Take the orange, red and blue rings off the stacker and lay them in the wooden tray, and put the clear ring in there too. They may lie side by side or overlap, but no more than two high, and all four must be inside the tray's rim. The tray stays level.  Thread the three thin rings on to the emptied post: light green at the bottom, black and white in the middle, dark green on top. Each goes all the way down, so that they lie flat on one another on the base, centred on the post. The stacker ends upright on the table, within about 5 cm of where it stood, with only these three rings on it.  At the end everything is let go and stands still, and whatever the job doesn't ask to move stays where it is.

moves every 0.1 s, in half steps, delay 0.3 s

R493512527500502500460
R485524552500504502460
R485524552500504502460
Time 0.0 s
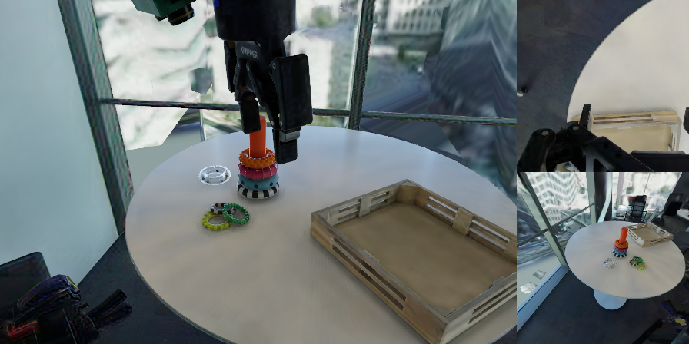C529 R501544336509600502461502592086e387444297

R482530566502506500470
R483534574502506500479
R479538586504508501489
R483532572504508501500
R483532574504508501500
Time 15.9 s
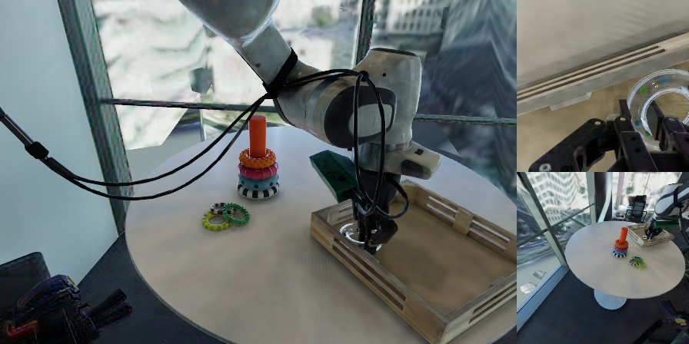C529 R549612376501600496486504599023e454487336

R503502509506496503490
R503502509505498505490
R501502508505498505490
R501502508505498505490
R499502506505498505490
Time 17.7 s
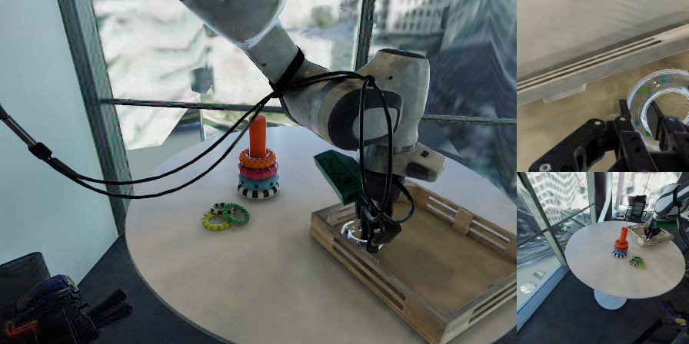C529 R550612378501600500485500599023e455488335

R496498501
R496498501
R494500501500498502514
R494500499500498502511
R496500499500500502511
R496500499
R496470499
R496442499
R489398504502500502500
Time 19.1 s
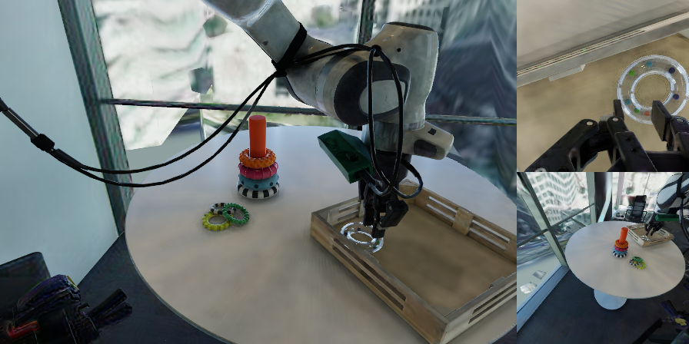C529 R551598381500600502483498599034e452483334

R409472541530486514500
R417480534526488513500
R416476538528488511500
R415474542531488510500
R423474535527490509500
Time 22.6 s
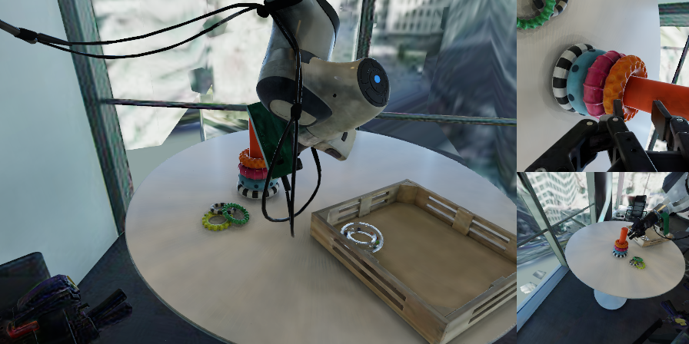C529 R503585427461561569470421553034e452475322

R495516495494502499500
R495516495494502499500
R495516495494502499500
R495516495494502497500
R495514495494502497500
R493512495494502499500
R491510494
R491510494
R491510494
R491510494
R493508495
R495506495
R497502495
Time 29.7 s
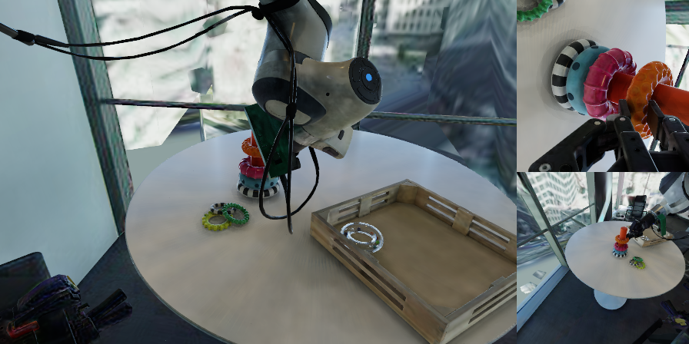C529 R503581430463563568467422554023e450474323

R527392452495512505490
R545442439495516507490
R556482435495518507490
R562510438495518507490
R544510459497514508490
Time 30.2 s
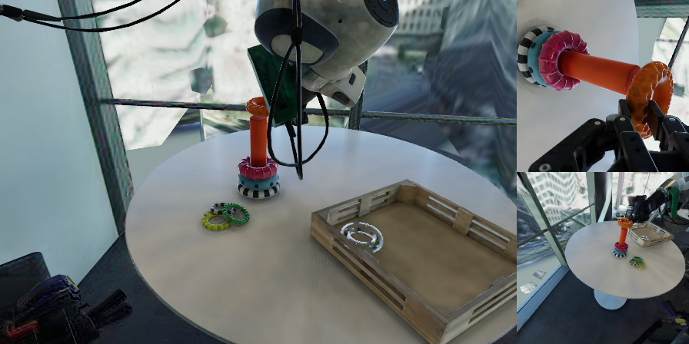C529 R508560428466563570469423555023e443466320

R547512466499514508490
R558514470499516506490
R573518466499518504490
R563510477501516504490
R565512475501518504490
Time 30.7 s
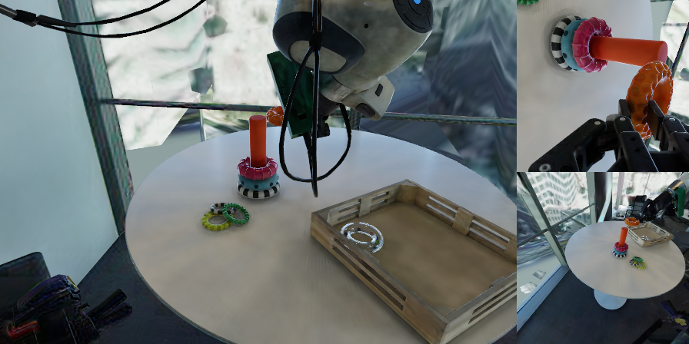C529 R518565417472565571475424560023e444467318

R572514474501518504490
R581518470501520504490
R565510477501518504490
R569512476501518504490
R574514475501520504490
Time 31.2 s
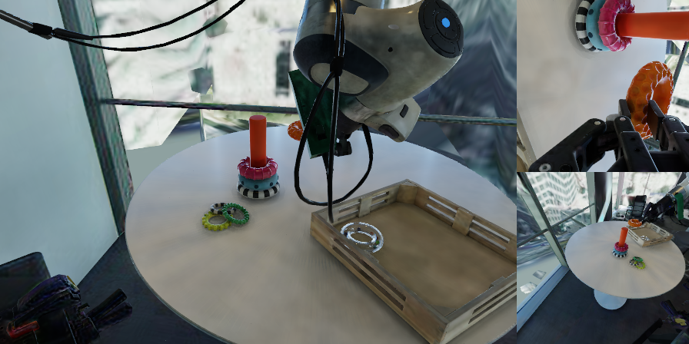C529 R530571409479565573481424562023e449471316

R583518470501522504490
R567510477501518504490
R570512474503518505490
R576514473503520505490
R585518468501522504490
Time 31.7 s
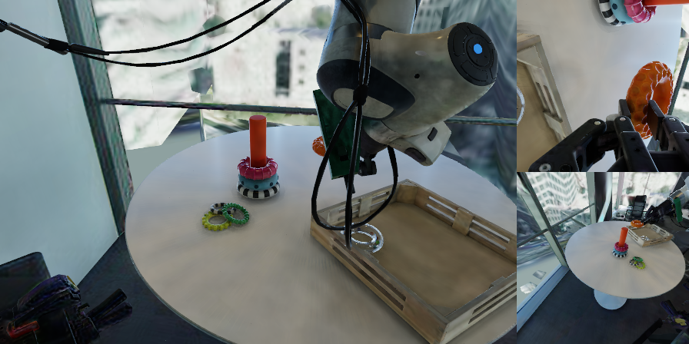C529 R541577403485566574486425564023e453476315

R569510476501518504490
R571512476503518505490
R578514473504520503490
R587518467502522502490
R572512474504518503490
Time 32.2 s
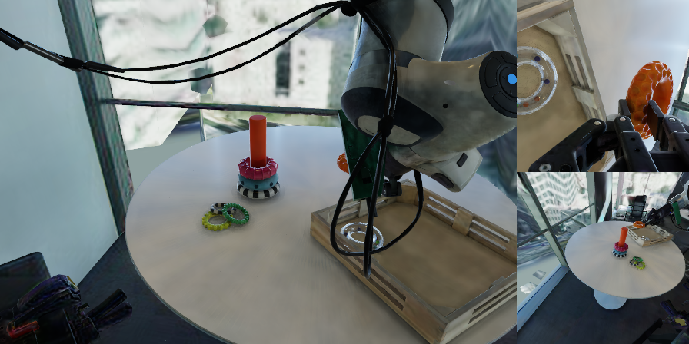C529 R552582397491566574491425566023e458482314

R565524479503516505490
R562538481503516505490
R562546483503516505490
R549554488503514505490
R537554497504510503490
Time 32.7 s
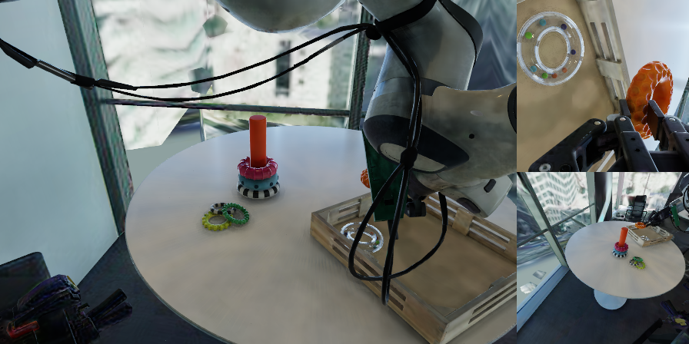C529 R562589391497567574496426567023e462489313

R528546501504508503490
R524536504504506501490
R523520506504504501490
R521512508
R519506509
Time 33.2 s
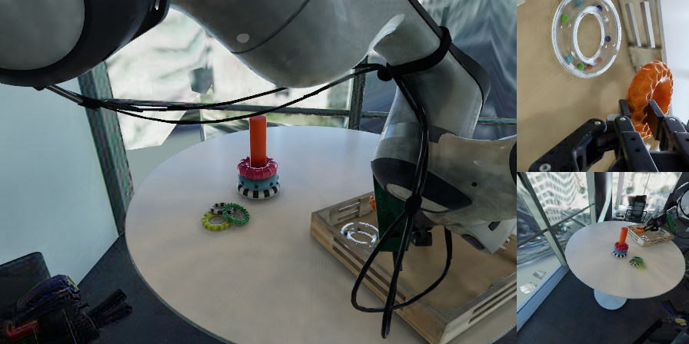C529 R566603388499567574501426567023e466498313

R517504509
R515504509
R515504507
R515504507
R517502507
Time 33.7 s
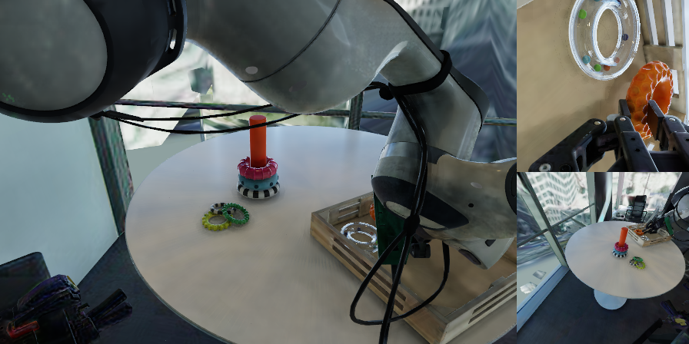C529 R566607388499567574501426567023e468502313

R517496507
R517490507
R515486507
R515486507
R511486506
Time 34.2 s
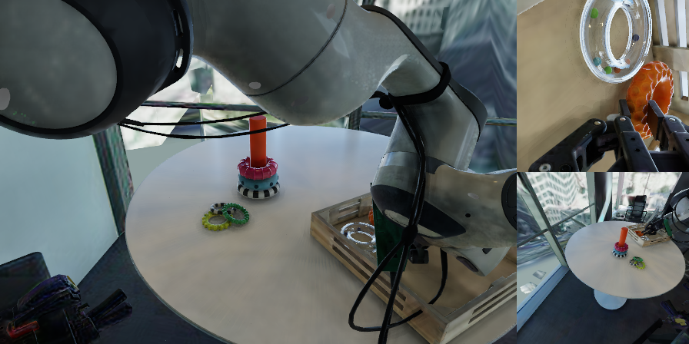C529 R567610388499567575501425567023e468505314

R509490506
R507492505
R507492505
R507492505
R507490505
R507490505
R508492503
R506492503
R506494503
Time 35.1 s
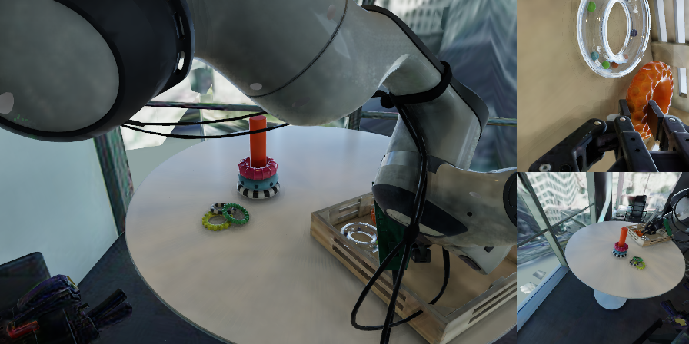C529 R568609389500566575501425566023e468505314

R504494503
R504494503
R504494503
R504494503
R504494503
R504494501
R504494501
R502496498
R502498498
hold
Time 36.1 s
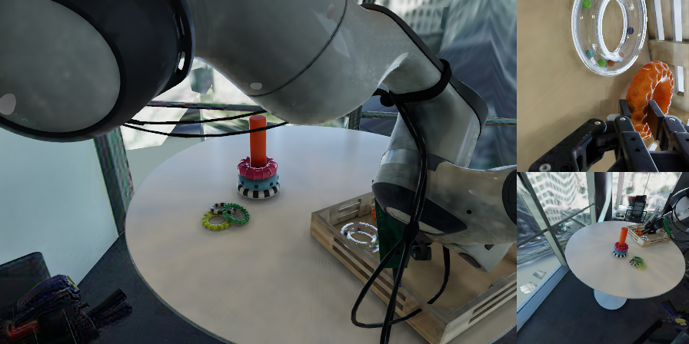C529 R568608389500566575500425566023e468505314

hold
R500498498502502500515
R500498498502502500515
R500498498502502500515
R499498496502502502508
R499498496
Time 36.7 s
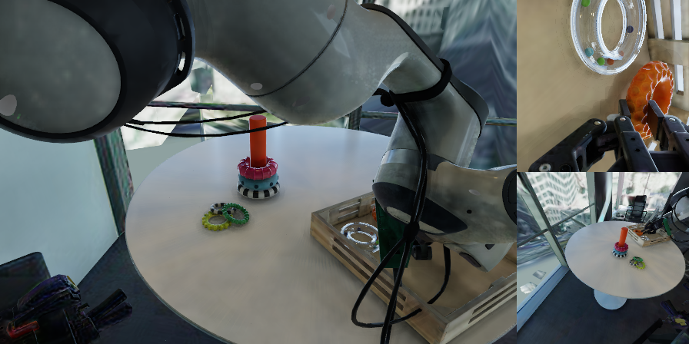C529 R568608390500566575500425566030e468505314

R499498496
hold
hold
hold
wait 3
R496498501
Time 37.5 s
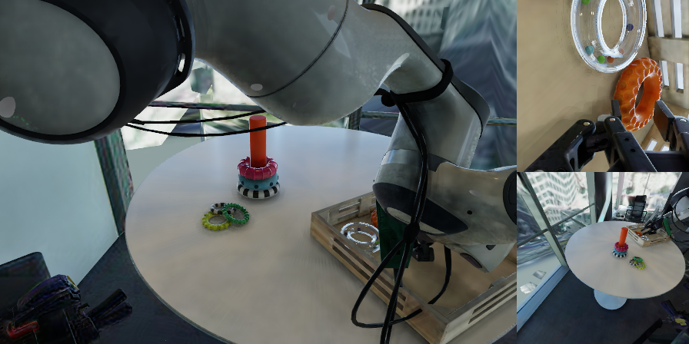C529 R569608389501566575501425566038e468505314

R497474485
R498450467
R491404472500496500500
R479362482498494500500
R446376507498486502500
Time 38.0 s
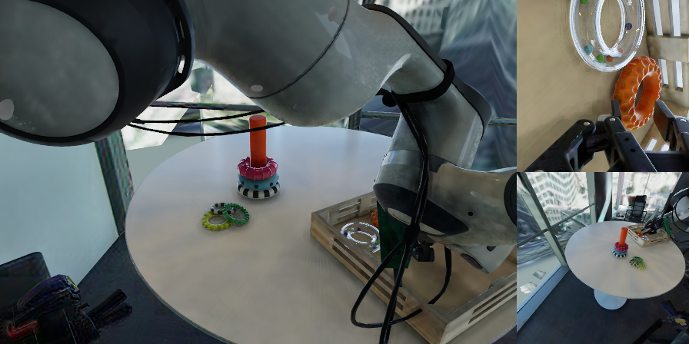C529 R570607388502565576502424565038e468503313

R414406525495480503500
R392446536493476503500
R404478524491478503500
R403492521490476500500
R400496523490472498500
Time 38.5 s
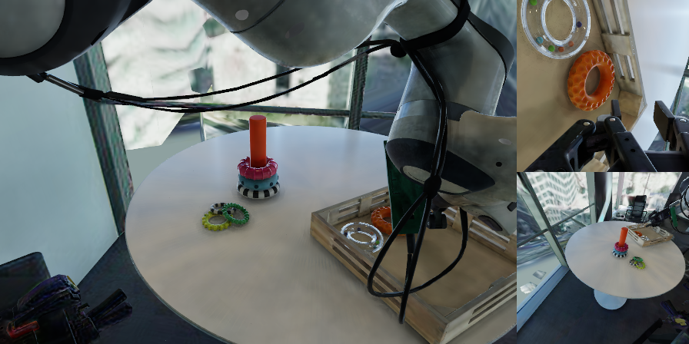C529 R566587391498563578498422563038e465494312

R393494528491470496500
R409492520491472496500
R407490522491472496500
R405490522493470495500
R398490524493468495500
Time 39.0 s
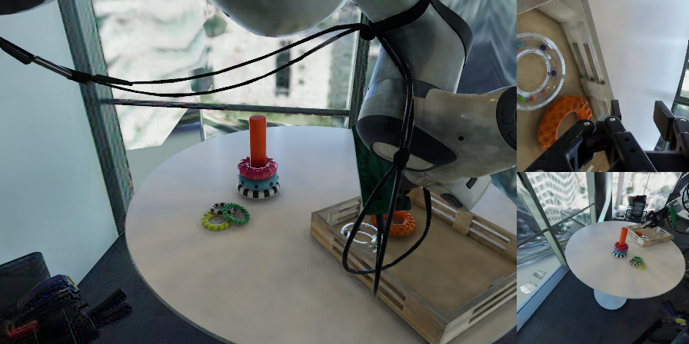C529 R552587400488563576492423563038e461487313

R412492517493472495500
R411490519491472494500
R407490520491472494500
R400488525493470495500
R414490517493472495500
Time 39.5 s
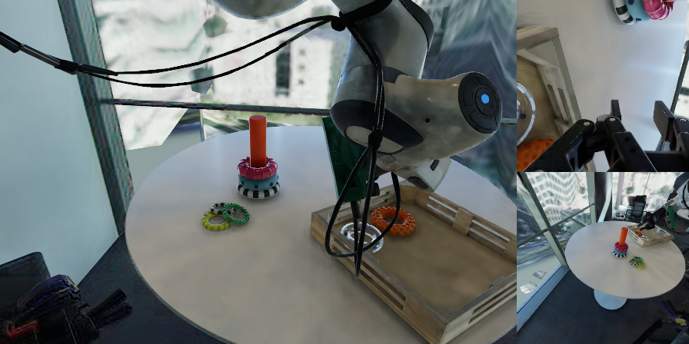C529 R538586408478563574484423561038e459483316

R414490517493472495500
R411490519493470493500
R405490522493468493500
R418492516493472493500
R422504515493476493500
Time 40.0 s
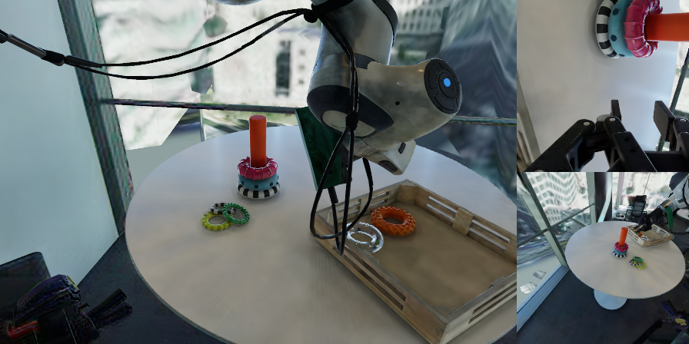C529 R525584416468564570476423559038e456480319

R431514512493478493500
R437522509493480493500
R446524507493482493500
R459520503495484493500
R472524499496488491500
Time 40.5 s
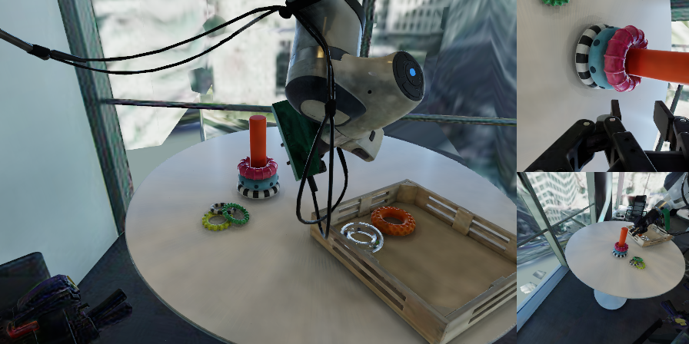C529 R511585424460564566469423556038e454479322

R482526497496490491500
R489530496496492491500
R492532497496492491500
R494532497496494491500
R494532497496494491500
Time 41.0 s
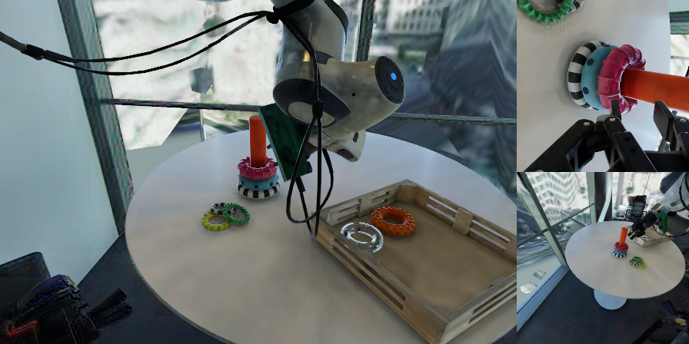C529 R506588426457564564468423555038e454479324

R494532499496494491500
R496526497496494491500
R499520496496494491500
R501514494497494491500
R501512492497494491500
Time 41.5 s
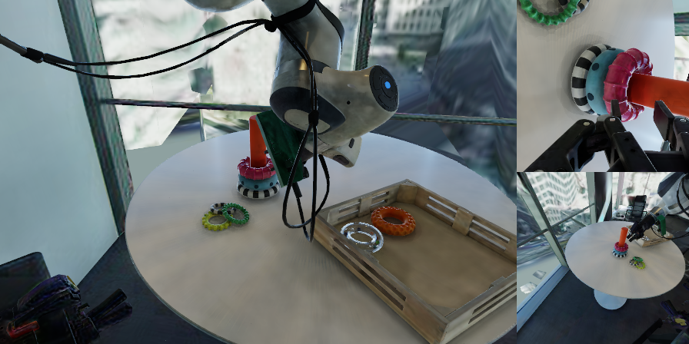C529 R505591426457564564468423556038e454480325

R501510492497494491500
R501510492497494491500
R501510492497494491500
R501510492497494491500
R501510492497494491500
R501510494497496493500
R501508496497496495500
R499506496
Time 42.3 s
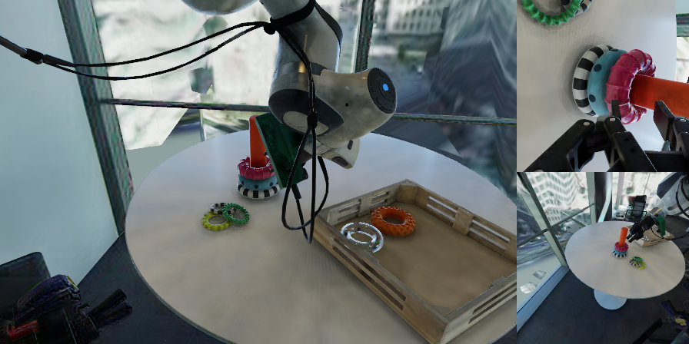C529 R505592426457565563466424555038e454481325

R498506498
R500504498
R500504498
R500504498
R500504498
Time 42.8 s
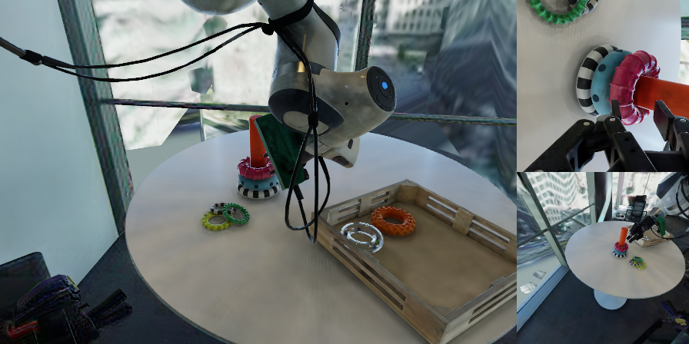C529 R505593426458566562463425555038e454481325

R500504498
R500504498
R500504498
R503502496
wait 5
R495512505
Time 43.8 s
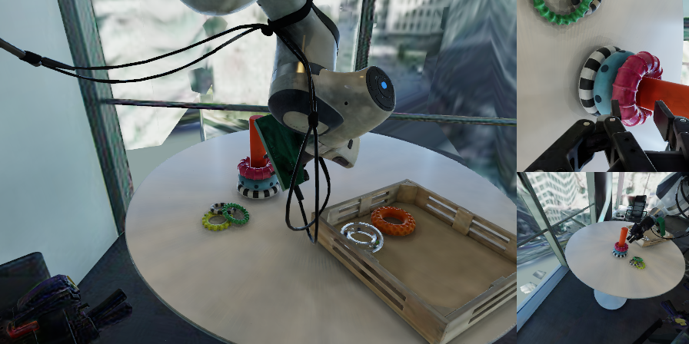C529 R505593426458567561463425556038e455481326

R493522507
R492526509
R492528509
R494526509
R496522509
R499514508
R499514508
R500514510
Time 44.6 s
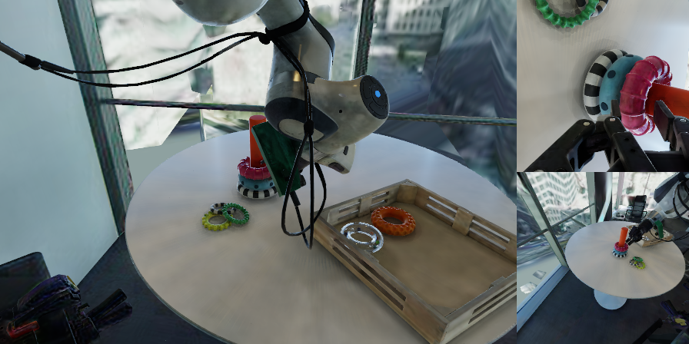C529 R503598427457567561463426556038e455483327

R500516510
R500514510
R502510511
R503506509
R503506509
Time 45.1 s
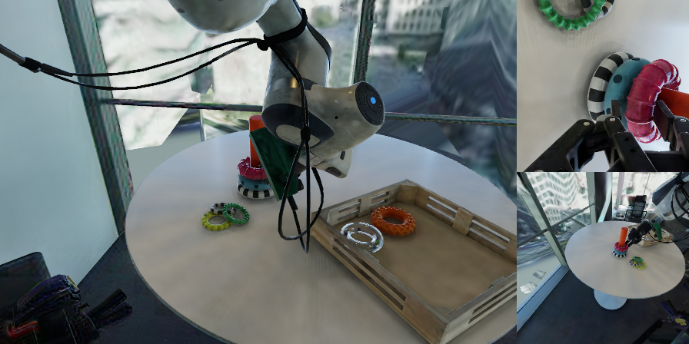C529 R502600427458567561463426556038e456484327

R503506509
R503506509
R503506509
R503506509
R503506509
R503506507
R501504504
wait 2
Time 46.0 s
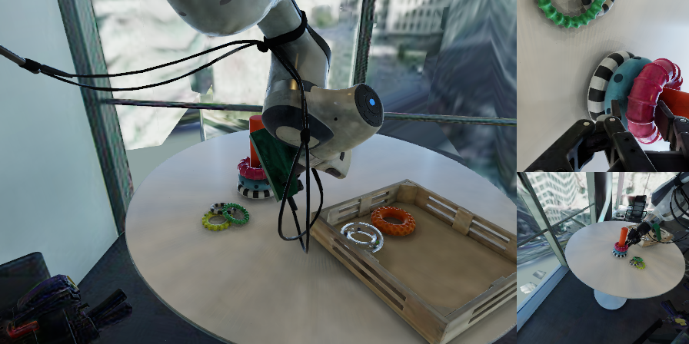C529 R502601428458567561463426556038e456485328

hold
R500500500500502500461
R500500500500502500461
R501504496500502500465
R497508491498502500472
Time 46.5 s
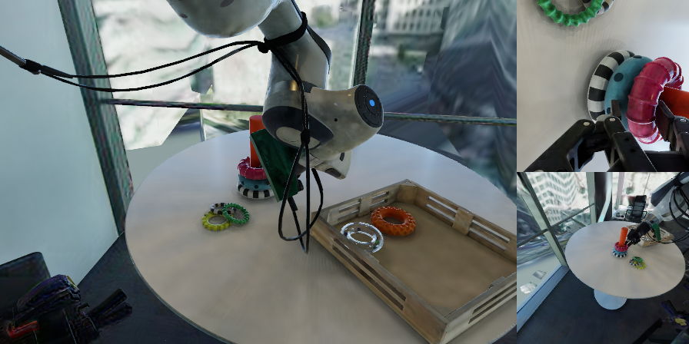C529 R502601429458567561463426555034e456485328

R497508491498502500472
R497508491498502500472
R497508491
R497508491
R497508491
R497508491
R497508491
R497508491
R497508491
R497508491
R497508491
R497508491
R497508491
R497508491
R495486493
R493464495
R493426495
R493392495
R489358492
R484338489
R477334484497500506490
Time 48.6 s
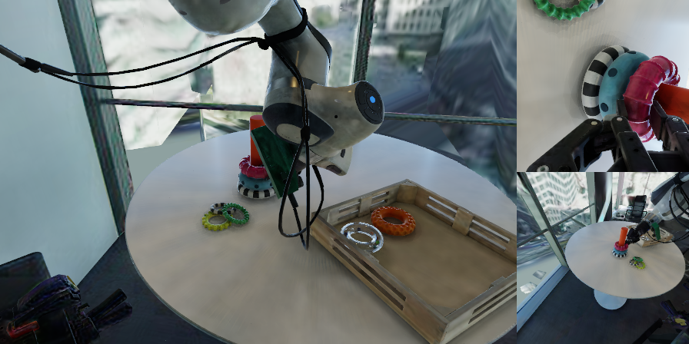C529 R504597430459567562462426555027e455482328

R473336479497500506490
R477342471497502508490
R479348468495504507490
R505388452495512507490
R527428438495520507490
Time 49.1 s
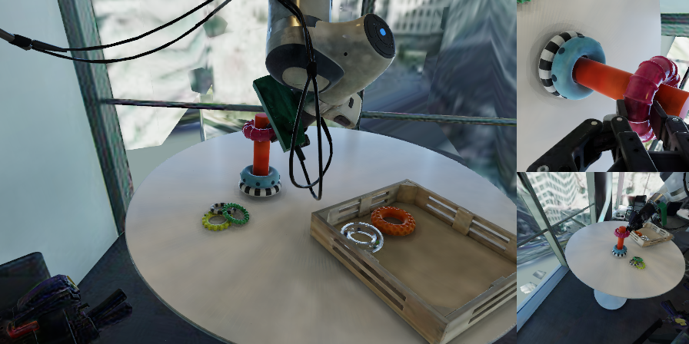C529 R506572432460567563460426554027e448473325

R541462428494524509490
R548492423496526509490
R552506426496528509490
R557512433497530508490
R539506452497524506490
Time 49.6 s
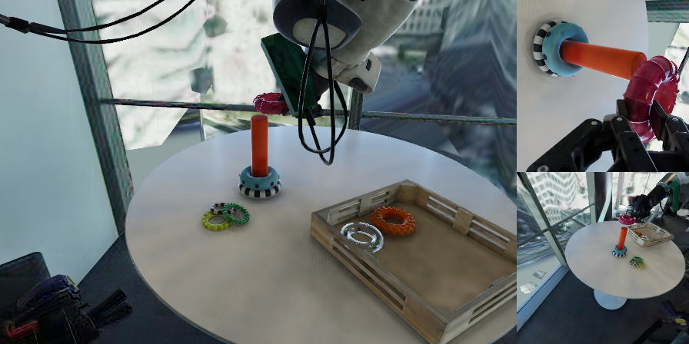C529 R515560424467568566467426559027e444467321

R542508457499524506490
R549510456499526506490
R560514450499528506490
R547510456499524508490
R551510456499524508490
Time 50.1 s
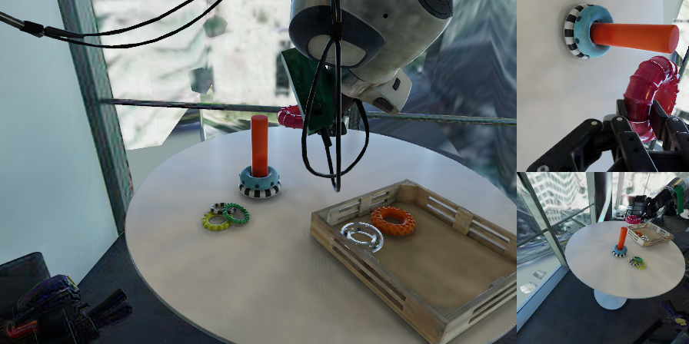C529 R527565415477568569476427564027e446468319

R556508457501526506490
R569510455501528506490
R555504463501524506490
R560504462501524506490
R566506461503526507490
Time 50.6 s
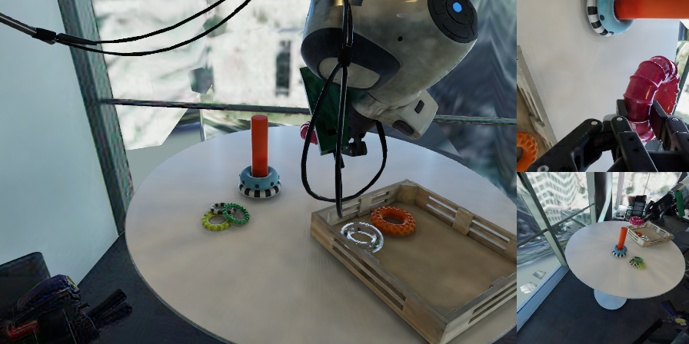C529 R537571406486569571485428568027e449471317

R575508457503528505490
R561504466503522505490
R564506463503524505490
R568506463503526507490
R577508457503528507490
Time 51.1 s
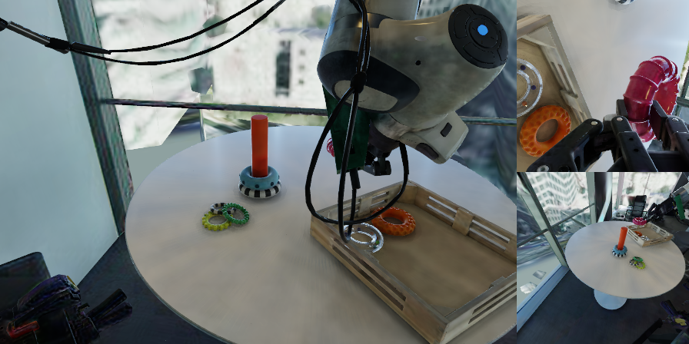C529 R549576398496570572494428569027e452474316

R563504467503524507490
R565506465503524505490
R572508462503526505490
R579510457503528505490
R565504465505524505490
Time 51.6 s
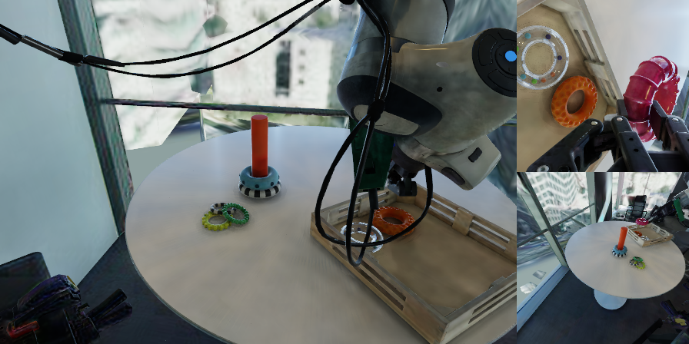C529 R560580390506570571504429570027e456479314

R568504463505524505490
R572506462505526505490
R581508456505528505490
R567504465506524503490
R564518469506522503490
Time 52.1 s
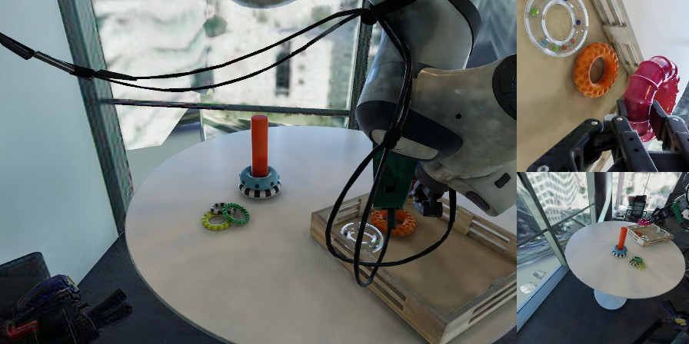C529 R572585382515571569513429570027e460485314

R562530471506522503490
R562540471505522505490
R549550478505518505490
R535552486506514503490
R525546496508510503490
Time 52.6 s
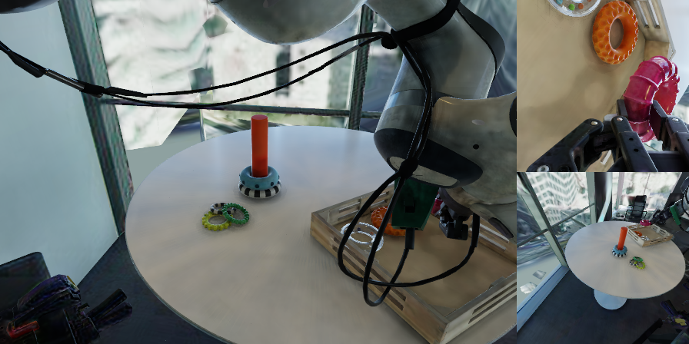C529 R581592376523571567520430568027e463491314

R520534500508506501490
R518516503506504501490
R517506505506504499490
R515500507506502499490
R513498508506502499490
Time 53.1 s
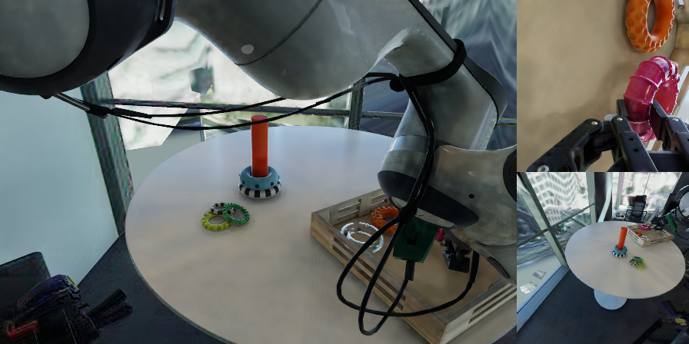C529 R584605373524572565525430567027e467500314

R513498508507502497490
R511498506507502497490
R511498506506502499490
R511498506506502499490
R511490504506502499490
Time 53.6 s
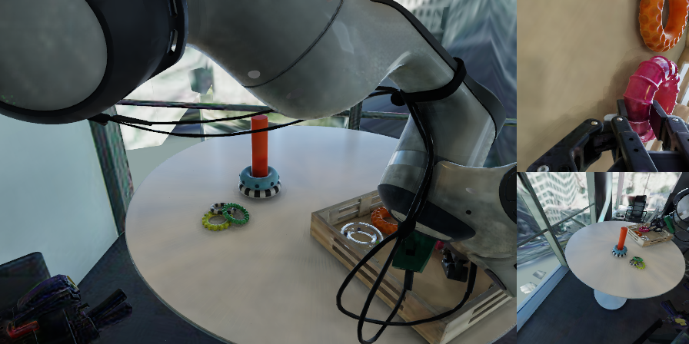C529 R584609374525571566525430567027e468504314

R511484504
R511480506
R511478506
R511478506
R509478506
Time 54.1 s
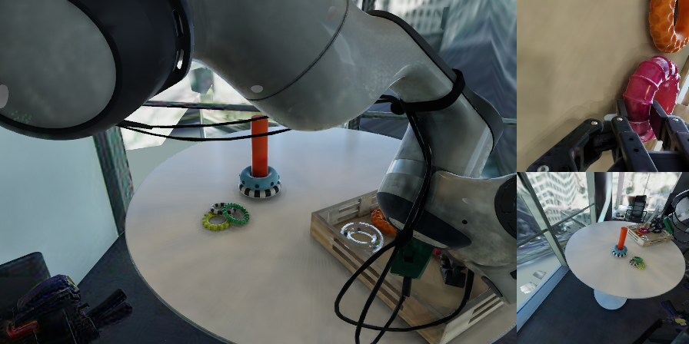C529 R584611374524571566526430567027e468505314

R509480506
R507480505
R507480505
R507480505
R509480504
R509480504
R508482503
R506484503
R504484503
R504486501
R504486501
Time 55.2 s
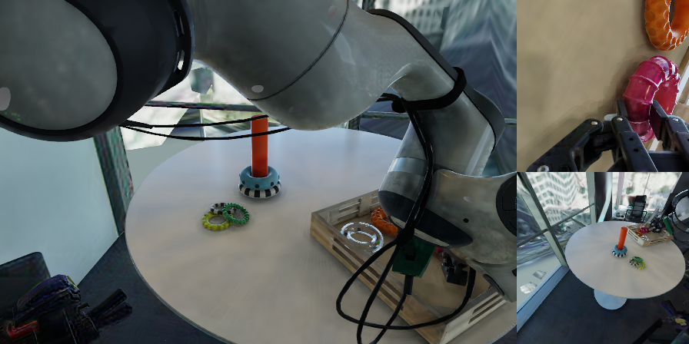C529 R585610374525571566525429566027e468506314

R504486501
R504486501
R504486501
R504486501
R502488498
R500492498
R498494500
R498496500
R498496500
R498496500
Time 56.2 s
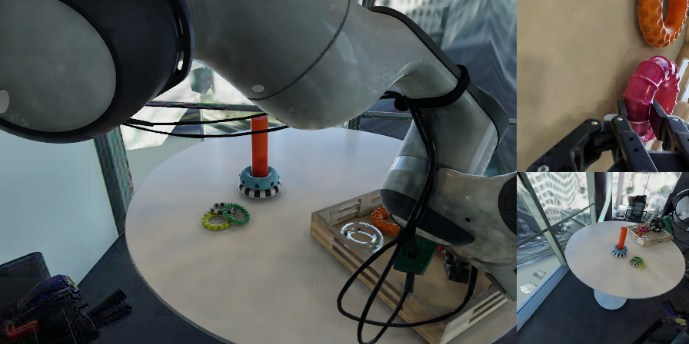C529 R586609374526570567526428565027e468506314

R498496500
R498496500500498500514
R498496500500498500510
R496496499500500500510
R496498499
R496498499
R496498497
R496498497
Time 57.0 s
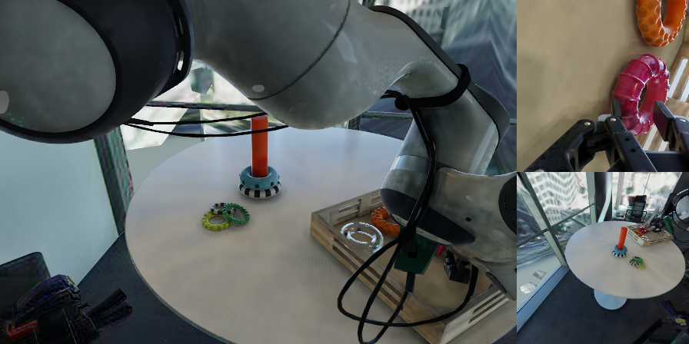C529 R586608375526569567525428565037e468505313

R496500497
R496500499
R496500499
R496498499
R496500499
R496498499
R488474486
R483448472
R476404477500496502500
R466368486500494502500
R437386513499484504500
R411420531497478506500
R391458543497472508500
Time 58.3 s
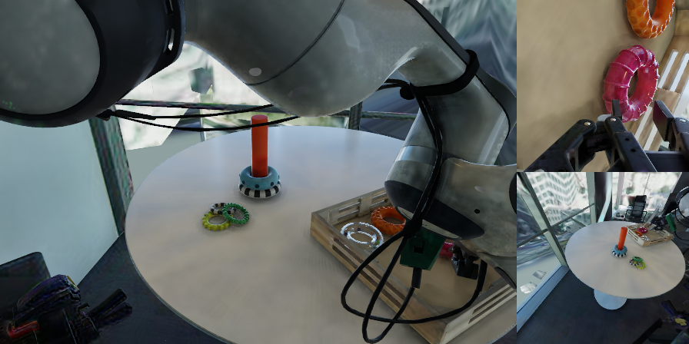C529 R588599372528568568524427564037e467500312

R405490532495476507500
R403504529493474507500
R403508531493472505500
R396506538493468505500
R412502529493474503500
